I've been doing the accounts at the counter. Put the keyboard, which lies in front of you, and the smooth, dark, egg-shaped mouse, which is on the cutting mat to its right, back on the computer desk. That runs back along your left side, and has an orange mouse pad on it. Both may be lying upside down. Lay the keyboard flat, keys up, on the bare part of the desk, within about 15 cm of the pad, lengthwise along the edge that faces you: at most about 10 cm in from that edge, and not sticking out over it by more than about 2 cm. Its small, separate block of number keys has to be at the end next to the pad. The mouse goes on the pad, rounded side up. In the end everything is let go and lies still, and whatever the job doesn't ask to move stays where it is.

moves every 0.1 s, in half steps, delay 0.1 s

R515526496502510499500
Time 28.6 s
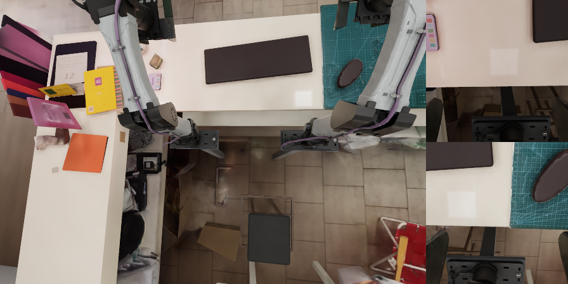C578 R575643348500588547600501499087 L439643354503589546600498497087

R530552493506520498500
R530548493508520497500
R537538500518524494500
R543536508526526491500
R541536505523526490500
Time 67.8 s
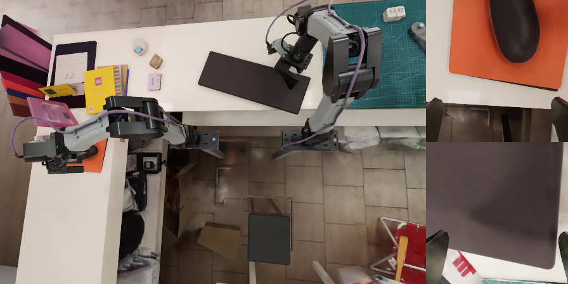C578 R549710339474594477548533582087 L344679267429571498496499600086

R456510461490516513500
R457510462490516513500
R456510458490516513500
R455510456487516512500
R456510458487514512500
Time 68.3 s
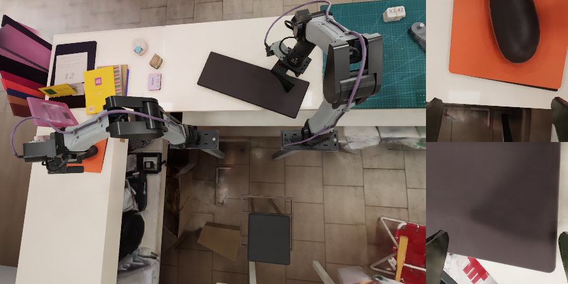C578 R546710336473594480552532579087 L344679267429571498496499600086

R459510461487514512500
R461510464488512514500
R465510466488510514500
R467510469490508513500
R467510469488506514500
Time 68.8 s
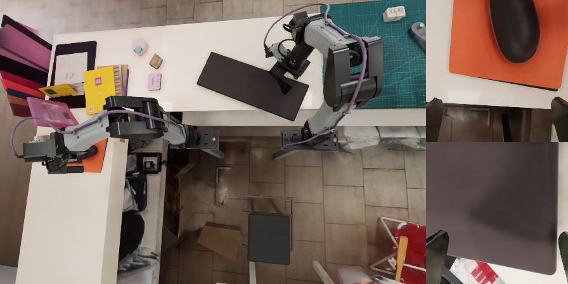C578 R545710335472594481555532577087 L344679267429571498496499600086

R467510469488506514500
R469510471487506512500
R472508473488504511500
R478504481490504510500
R485502486493504508500
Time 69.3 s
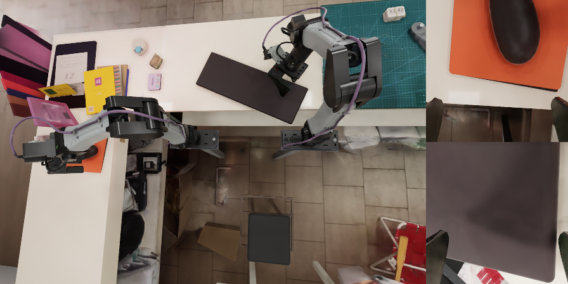C578 R542711332469592478555536575087 L343679267429570498496499600086

R491502494496502505500
R495502496
hold
hold
hold
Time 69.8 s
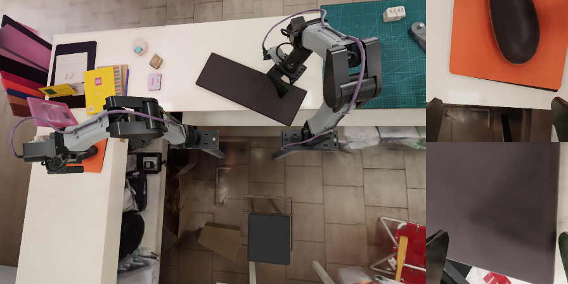C578 R541711331467592477556538574087 L343679267429570498496499600086

R505494504501496502500 L520508523502500493500
R512488506504492502500 L539512546506502488500
R519482508507488502500 L559518566508502481500
R519482508507490502500 L558516554507500482500
R524482505512484503500 L573522551507498480500
R531482502518480504500 L580528550506498478500
R539484499524474505500 L594536562507500472500
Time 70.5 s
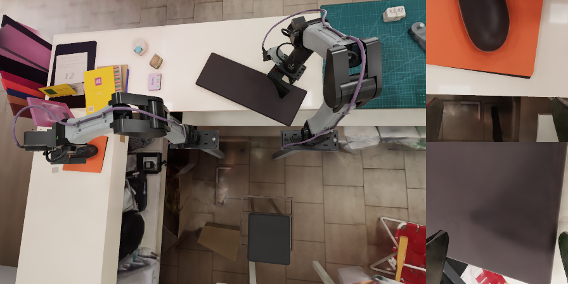C578 R541711331465591477549539578087 L349679278433574503499495600086

R536486501520480500500 L577530550506500478500
R540492503522478499500 L579528546505498476500
R542494503522476499500 L583530545505498476500
R548494501527472500500 L596534558505500474500
R542494506523478498500 L581528542503500478500
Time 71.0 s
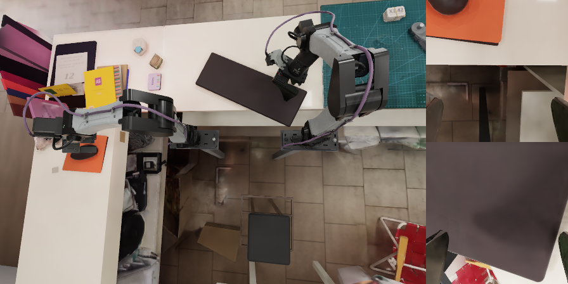C578 R545710328462590480537535586087 L358681290440579509502490600086

R542494509525476496500 L581528539502500479500
R543496511525474496500 L585530541500500477500
R549496509530472497500 L599536553501504474500
R541494512526476495500 L582530536500502477500
R542494513528474497500 L584530530500500477500
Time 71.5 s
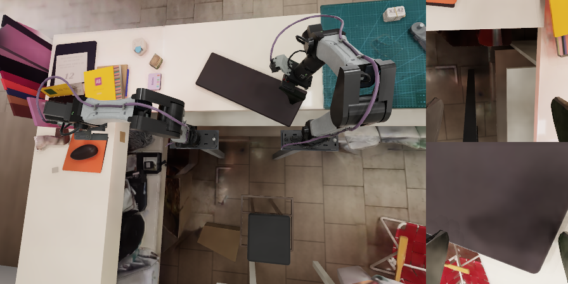C578 R549710325460590484526528593087 L369682301446583514506487599086

R542494513528472497500 L588530532500500477500
R549496509530472497500 L602534544499504476500
R543494511526476495500 L585528531499504478500
R543494511526474495500 L585530524499502478500
R544494509526472495500 L591532525498502477500
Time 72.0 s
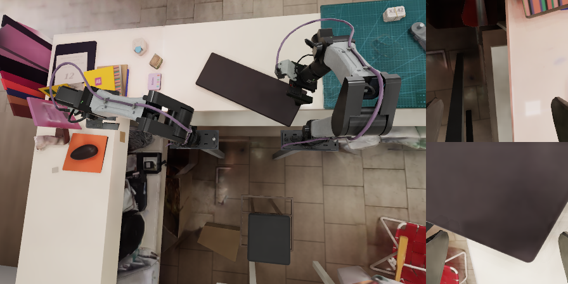C578 R552710325458590489513518597087 L378684310453586519509484598086

R548496504528470497500 L605536534496506475500
R540494507524476495500 L587530523496504478500
R538500507522476493500 L586530516494502479500
R536506505522476493500 L591532515494504479500
R541510505522478493500 L607534523496508478500
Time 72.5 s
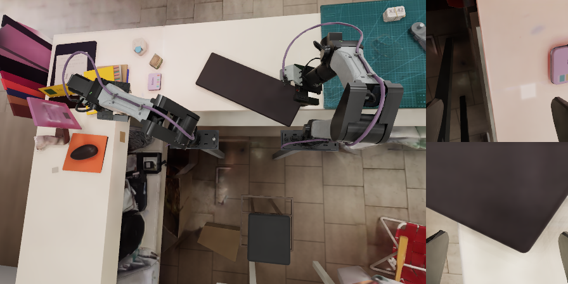C578 R556711323455589492501510600087 L390686319460589523514481597086

R536504511521482492500 L586530511496504481500
R530510517518486491500 L585530507494504479500
R527516520517490490500 L590532510494504479500
R528524521516492488500 L606536518493510478500
R528520521513494488500 L585530504494506482500
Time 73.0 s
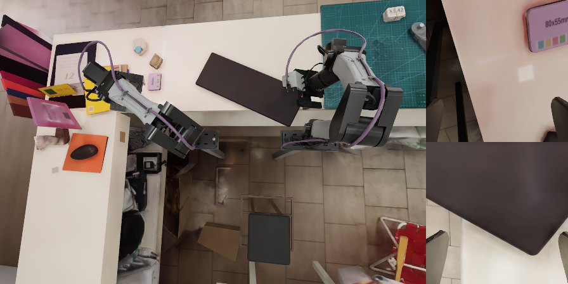C578 R557713322454588493495505600087 L404688328469590529522477595086

R528512521510496487500 L582530499492504483500
R527508520510496487500 L587532500494506482500
R527506520510496487500 L604534510493512480500
R527506520510496487500 L582530496492506483500
R527504520509496488500 L578530494492504483500
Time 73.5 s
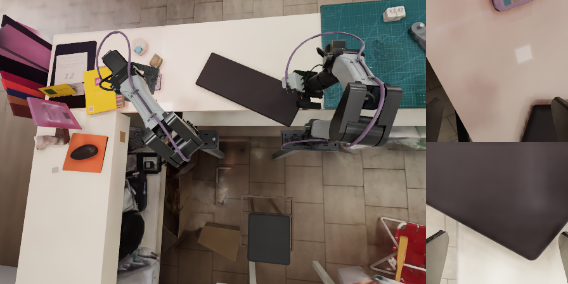C578 R557714322454588494494504600087 L418690335477591534530474592086

R527504520509498488500 L584532495492506483500
R525504516506498488500 L598534502494512482500
R520502513504498489500 L577530493492508486500
R514500509504498492500 L571528492495504486500
R508498507 L576528498498506487500
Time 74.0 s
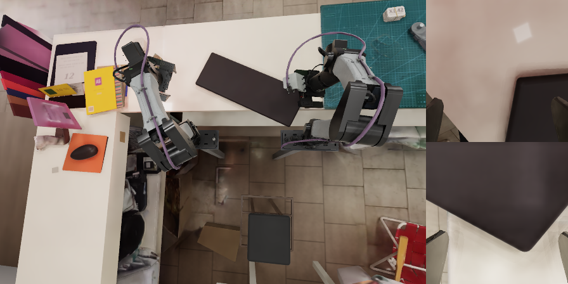C578 R560715323458591496493501600087 L430692339485592535535472589086

R505498506 L592530504499510486500
R501496504 L569526499499506488500
R500496503 L564524499499504488500
R500496503 L570526500500506487500
R500496503 L588528504501512484500
